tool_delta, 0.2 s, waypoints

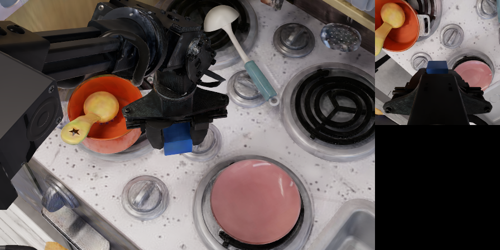R -11 559 294, -1 100 1, 99 1 14, 29. Camera 667, 0 88 47, 100 0 0

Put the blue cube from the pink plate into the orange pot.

R523473496499500503471
